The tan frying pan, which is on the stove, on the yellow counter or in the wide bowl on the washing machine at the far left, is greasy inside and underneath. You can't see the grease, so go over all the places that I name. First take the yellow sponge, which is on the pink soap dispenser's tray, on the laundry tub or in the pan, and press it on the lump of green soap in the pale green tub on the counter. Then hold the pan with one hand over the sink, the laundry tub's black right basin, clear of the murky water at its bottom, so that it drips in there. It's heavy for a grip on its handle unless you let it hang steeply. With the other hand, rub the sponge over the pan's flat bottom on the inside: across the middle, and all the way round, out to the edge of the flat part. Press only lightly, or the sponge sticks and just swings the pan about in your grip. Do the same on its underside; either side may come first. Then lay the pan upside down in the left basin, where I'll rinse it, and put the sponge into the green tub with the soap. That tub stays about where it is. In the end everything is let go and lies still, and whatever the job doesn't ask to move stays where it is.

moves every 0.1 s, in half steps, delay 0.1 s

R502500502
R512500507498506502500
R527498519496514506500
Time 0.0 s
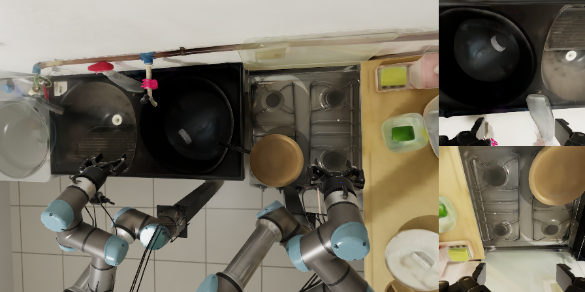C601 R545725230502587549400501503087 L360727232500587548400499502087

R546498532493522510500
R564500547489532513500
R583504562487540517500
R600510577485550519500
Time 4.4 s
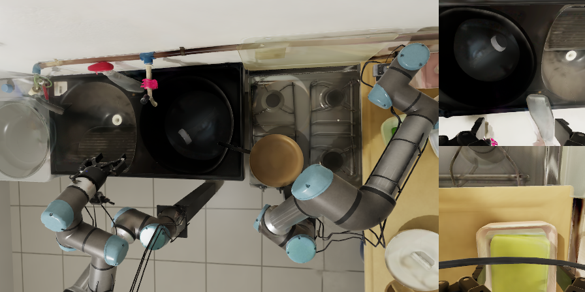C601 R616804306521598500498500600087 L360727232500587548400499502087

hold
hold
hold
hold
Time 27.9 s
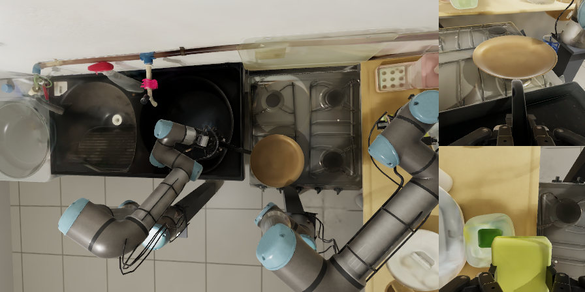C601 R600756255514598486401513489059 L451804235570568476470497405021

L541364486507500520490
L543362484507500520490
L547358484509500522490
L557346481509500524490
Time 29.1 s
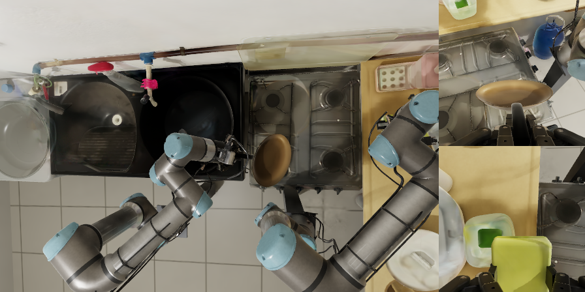C601 R600756255514598486401513489059 L473754228546587484471498404020

L571372474509502524490
L575358474511502525490
L559340479511500525490
L543326484511500525490
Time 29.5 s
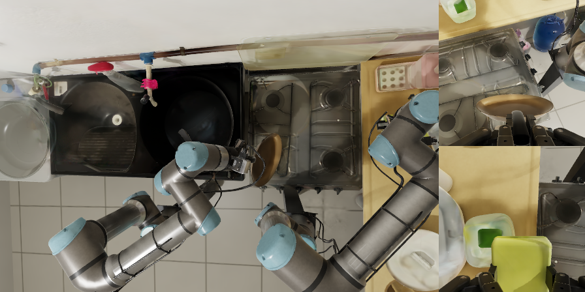C601 R600756255514598486401513489059 L481739226537592488470499405020

L526362491507500520490
L514404493505500514490
L506444496502500508490
L502472498
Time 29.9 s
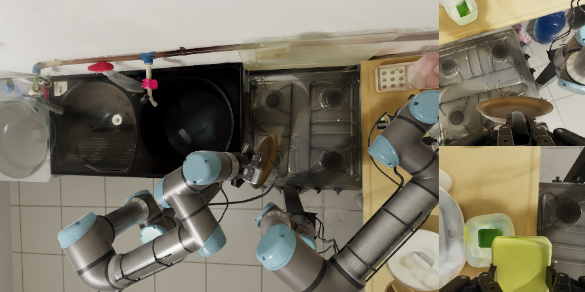C601 R600756255514598486401513489059 L485722224529595491470500405020

L500486498
L500492500
L500496500
hold
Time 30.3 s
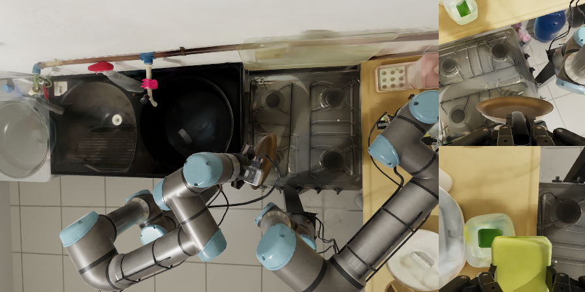C601 R600756255514598486401513489059 L486719224527596491470500405020

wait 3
L478500507504502502490
L419494522511504511490
L332484543521508527490
L232472554528514543490
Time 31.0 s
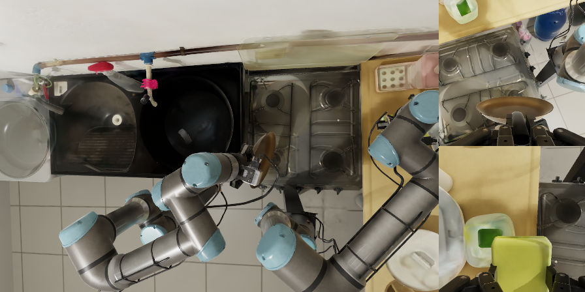C601 R600756255514598486401513489059 L485719225527596492470500405020

L264476546524512539490
L206466539527518551490
L277472523518514539490
L226464516519520549490
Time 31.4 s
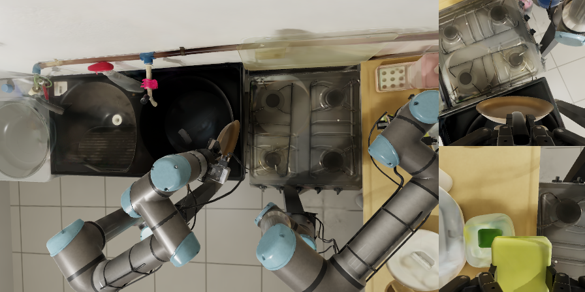C601 R600756255514598486401513489059 L453716231509600503464506407020

L292470509514516537490
L256462499512518545490
L253460489510520546490
L281462485508518542490
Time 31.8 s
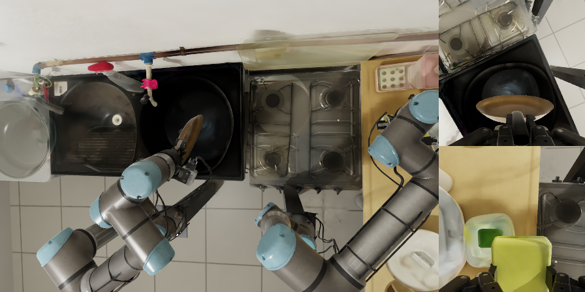C601 R600756255514598486401513489059 L425712233492599509456505410020

L337472486506512530490
L397482489503508520490
L444490493501504510490
L472496495
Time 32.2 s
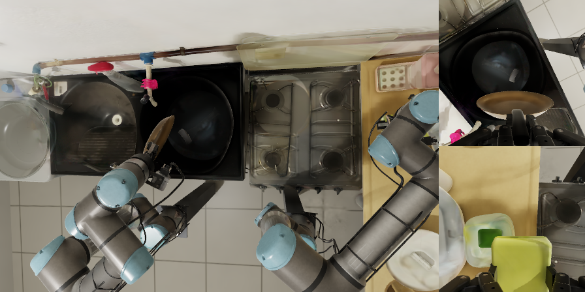C601 R600756255514598486401513489059 L405709231480597513451501413020

L486498497
L492500498
L496500500
hold
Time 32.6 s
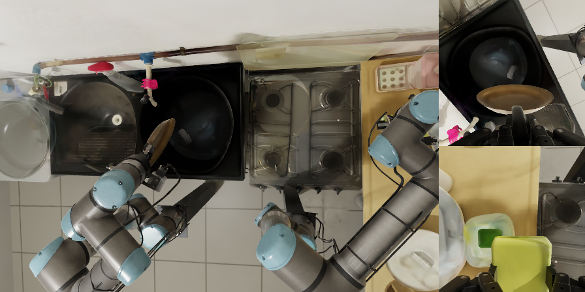C601 R600756255514598486401513489059 L401708231478597513450500413020

hold
hold
hold
hold
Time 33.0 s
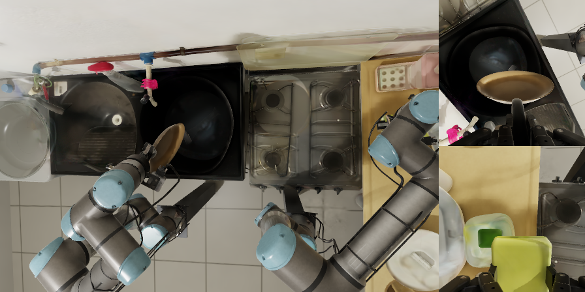C601 R600756255514598486401513489059 L401708231478597513450500413020

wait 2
R494502500500498502490
R476508503500498506490
R448518509501498514490
R413530513501498524490
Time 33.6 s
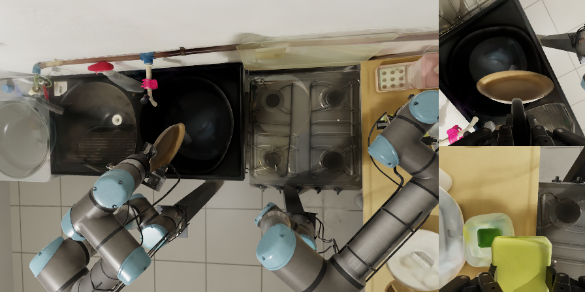C601 R600756255514598487401513489059 L401708231478597513450500413020

R373542517500498534490
R333548517498498544490
R294552515497498552490
R258550508495500562490
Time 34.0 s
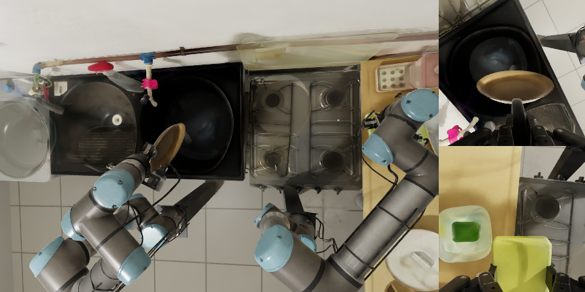C601 R586760257501599487401499487059 L401708231478597513450500413020

R226544502492502569490
R282532497493504554490
R263522490487506561490
R243510479483510565490
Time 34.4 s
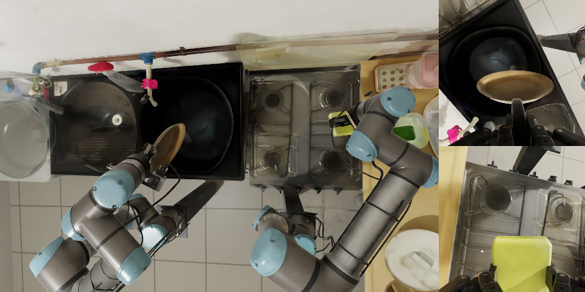C601 R556766258476596485404474488059 L401708231478597513450500413020

R293504481485508553490
R262492472479512561490
R240478463473516565490
R290478469477514553490
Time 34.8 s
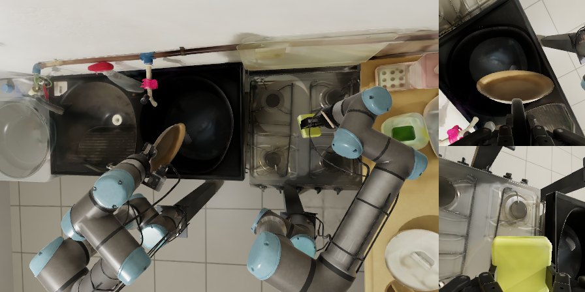C601 R529767256453586480413451494059 L401708231478597513450500413020

R264464462471518560490
R247448457463522564490
R298456464469518552490
R280442459461524558490
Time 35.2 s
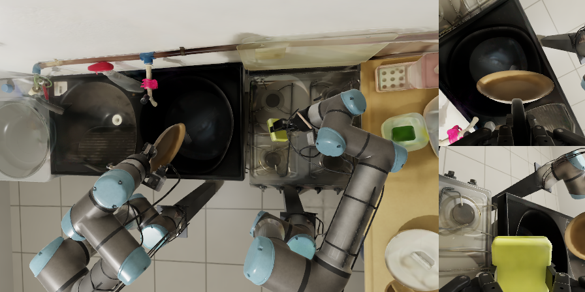C601 R500763251431568475428430506059 L401708231478597513450500413020

R272430458453530560490
R255416456441536563490
R308432468451530551490
R310430472444534549490
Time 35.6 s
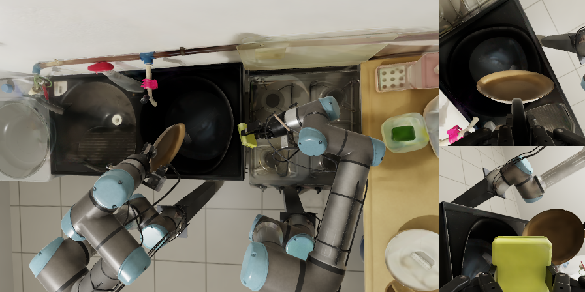C601 R476756247416548473446419523059 L401708231478597513450500413020

R317432477438538545490
R313434482428544546490
R313442488420548542490
R325458493414552536490
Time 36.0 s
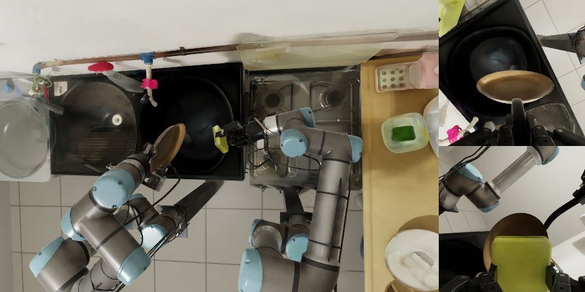C601 R449746243404519480473420554059 L401708231478597513450500413020

R342480498413552528490
R360504501413552520490
R378526502415552514490
R396548501418550506490
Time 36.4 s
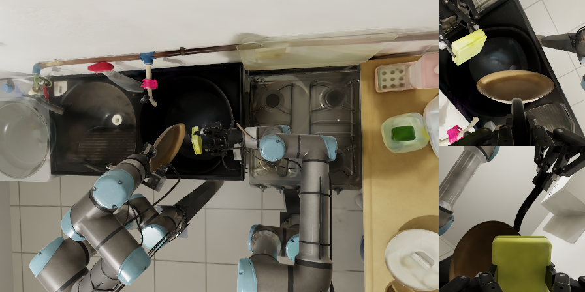C601 R429742243400501497497443582059 L401708231478597513450500413020

R414566496422548500490
R429578492428546494490
R445588487433542489490
R459592482439538487490
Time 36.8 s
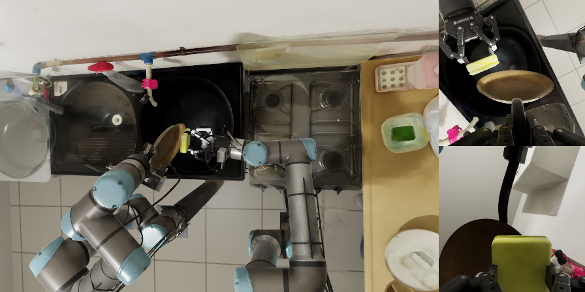C601 R417748243402502517516472595059 L401708231478597513450500413020

R471590477447534487490
R479584475455530486490
R487574477463524486490
R491562478471520487490
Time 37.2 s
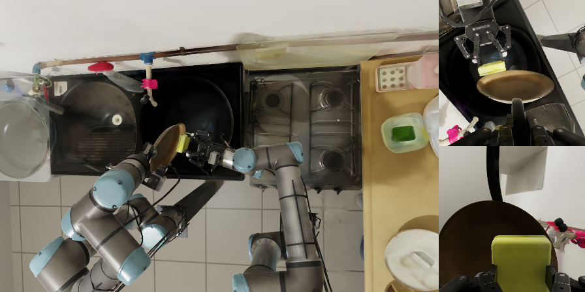C601 R413758241405513530529493595059 L401708231478597513450500413020

R495546484480514491490
R497530488486508495490
R500518492492504496490
R500510496
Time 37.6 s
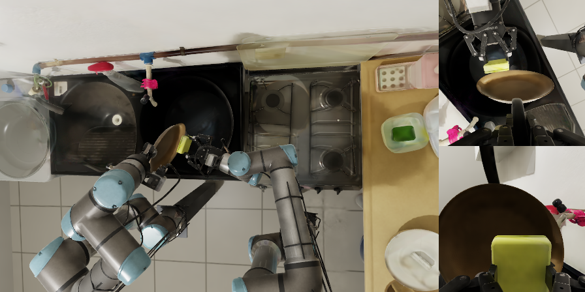C601 R412764239408520534535501594059 L401708231478597513450500413020

R500506498
R500504498
hold
hold
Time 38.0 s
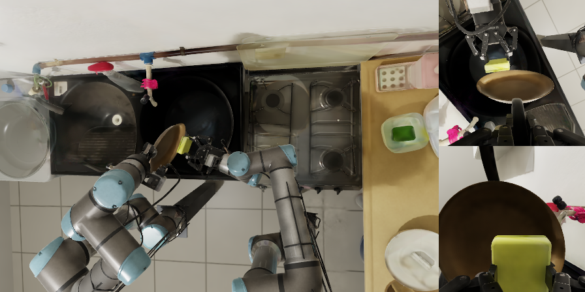C601 R412765238408521535536502593059 L401708231478597513450500413020

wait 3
R492502494498504498490
R481502487496508494490 L500500498498500496490
R473502479496512492490
R469500476493514490490 L502500498496500494490
R467500474493514490490 L502498500496500492490
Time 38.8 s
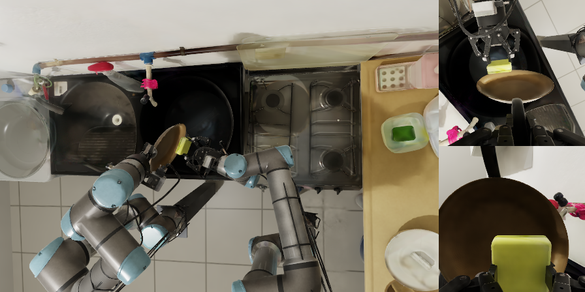C601 R411766237410523536538503593059 L401708231478597512450500413020

R465500474493514490490 L502498500496500492490
R463498474493514488490 L502498500496500492490
R465498474493514488490 L502498500496500492490
R461500482493512488490 L502500500496500492490
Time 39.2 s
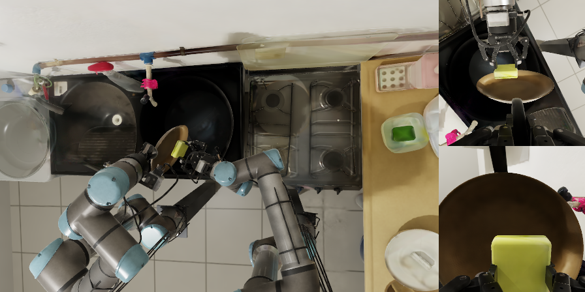C601 R406767233413529541544504590059 L401708231482598510450500413020

R459502488495508488490 L502498500495500490490
R456504496495504488490 L502498500493500488490
R454506502493502488490 L504498500493500486490
R462492504496500492490 L502498500493500488490
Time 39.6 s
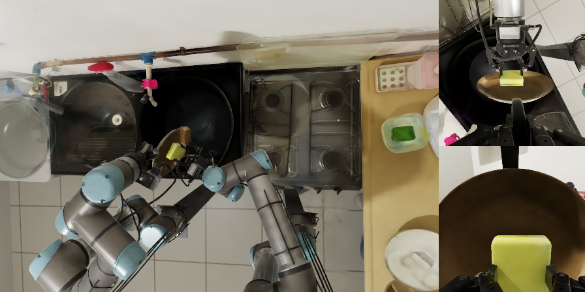C601 R401767232417534543547503588059 L401708230485599508450500413020

R470478506 L502500502496500492490
R478466507500500500490 L502500502
R484458507
R486452509
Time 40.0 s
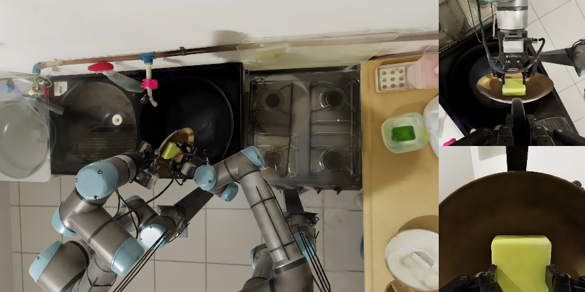C601 R398766232418537543547504588059 L401708230489599506450500413020

R488448509502500504490
R488452507
R499468514502502504490 L502500500500500498490
R505484522
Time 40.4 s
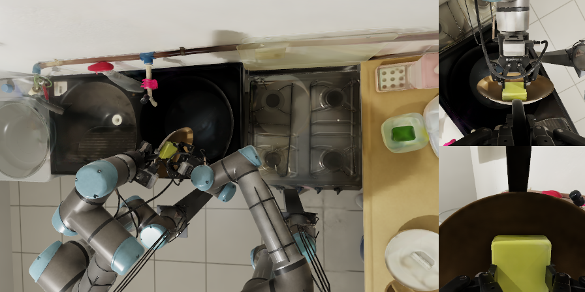C601 R396761233417536543547504588059 L402708231490599506450500413020

R514500529502504502490
R520508535
R522514537502506500490 L498500498498500498490
R522524535
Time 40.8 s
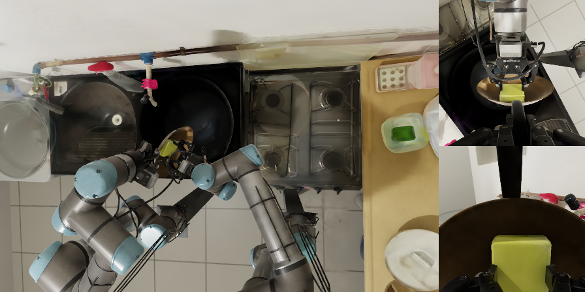C601 R397760235417535544548504588059 L402708231491599506450500413020

R522530533
R522532531500502498490
R522534529
R522536529500502498490 L500498500500500498490
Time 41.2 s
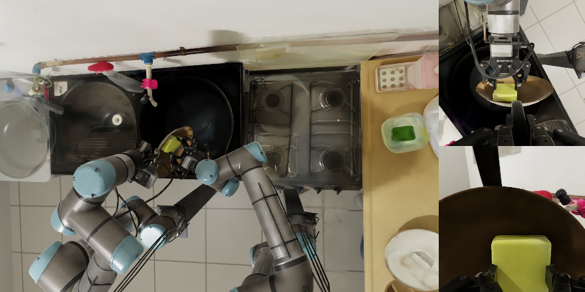C601 R399763239418535546550503587059 L402708231491599505450500413020

R517530523
R510530509
R502532496498500498490
R497534484 L502500500500500498490
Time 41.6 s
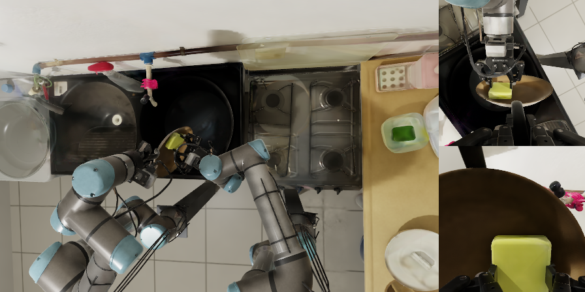C601 R402768242419536546550503586059 L401708230492600505450500413020

R493536478
R491536472
R491530476
R489526473500498498490 L500500500498500498490
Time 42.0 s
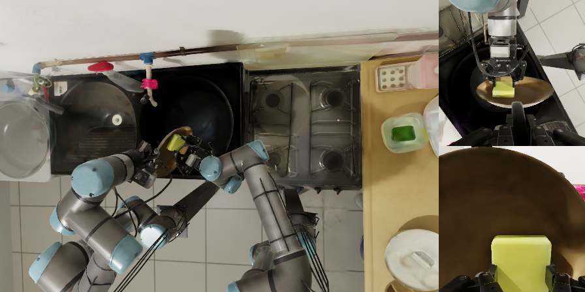C601 R401772240419537545550503587059 L402708230493600505450500413020

R486524469
R484524465498496500490
R482524463
R482522463498496500490
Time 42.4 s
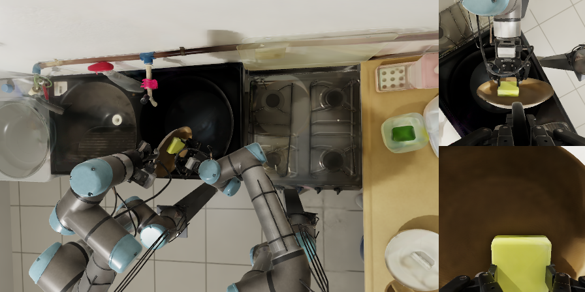C601 R400775236419538545549503587059 L402708230493600504450500413020

R480510463 L500500500498500498490
R478498463500496500490
R476488463500496502490
R476480463500494502490
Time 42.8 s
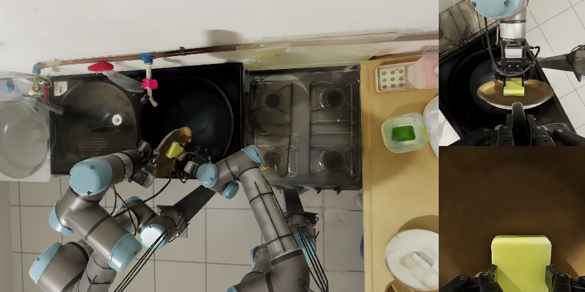C601 R397777232418538543548504588059 L402708230494600503450500413020

R476474465500494504490
R476470467
R476464471 L502500500500500498490
R477460473502498504490
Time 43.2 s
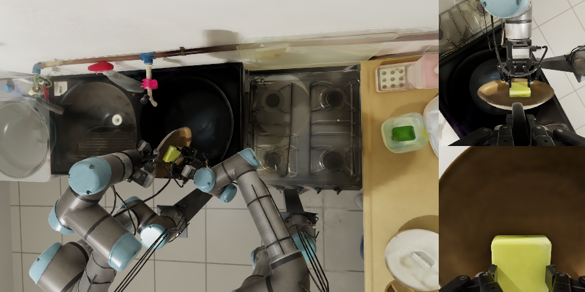C601 R395775227417537541546504589059 L402708230494600503450500413020

R477458475
R477456475
R479462481502498504490 L500500500498500498490
R488460495
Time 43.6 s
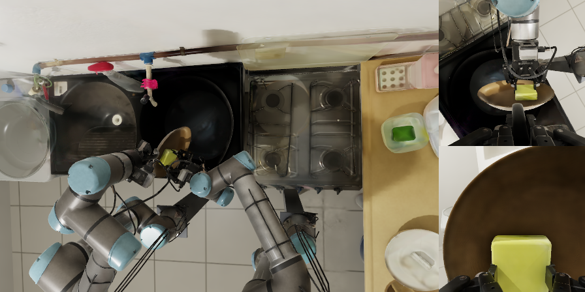C601 R392771224416536541545504589059 L402708230495600503450500413020

R494460508502500504490
R501458518
R505456526502502504490
R508456532 L500500498500500498490
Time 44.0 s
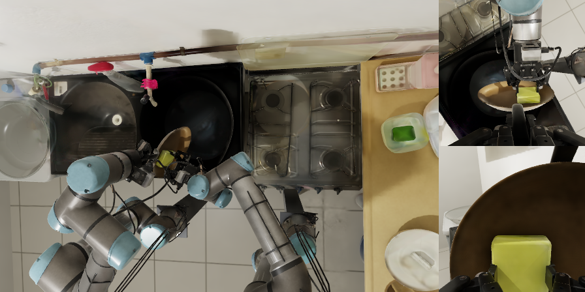C601 R391767224416535541545504589059 L402708230496600502450500413020

R508462530
R510466532502502504490
R512468535
R514468537504504504490 L500500500500500498490
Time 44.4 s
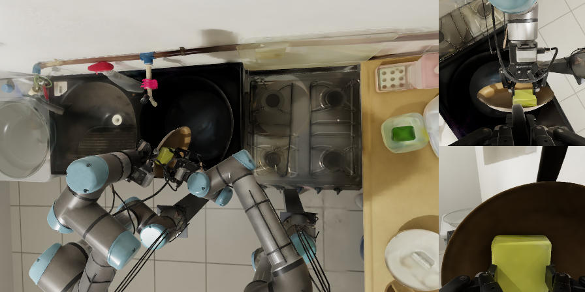C601 R392763227416534541545504589059 L402708230497600502450500413020

R514468541504504504490
R514470543504506502490
R514486533 L500500500498500498490
R511506521
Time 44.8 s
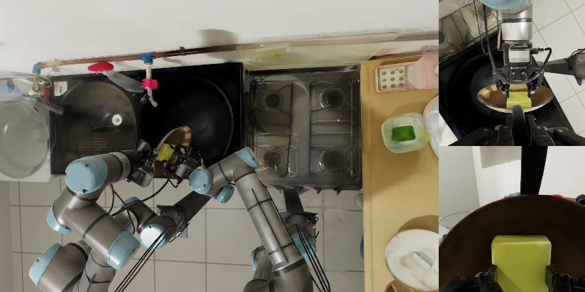C601 R393760232416533543547504588059 L402708230497600502450500413020

R509522512500502500490
R506536506
R506544502498500498490
R506546500
